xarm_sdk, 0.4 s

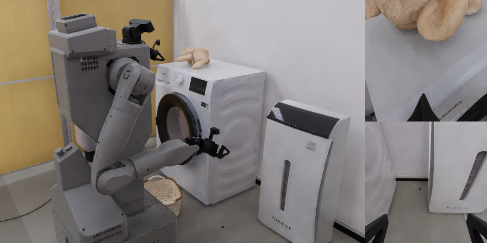R 445 -255 557, 94 -2 -35, -2 -100 0, 89. L 611 527 895, 77 -38 -51, -55 -80 -24, 0. Camera -671 -1415 1294, 56 75 -34, 80 -60 0
right.set_servo_cartesian([445.4, -255.5, 557.4, -179.7, -69.3, -1.4])
right.set_gripper_position(844)
left.set_servo_cartesian([610.7, 527.0, 894.7, -154.7, -56.0, -55.8])
left.set_gripper_position(0)

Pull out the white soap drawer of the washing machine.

left.set_servo_cartesian([568.2, 518.3, 820.6, -135.3, -70.8, -65.6])
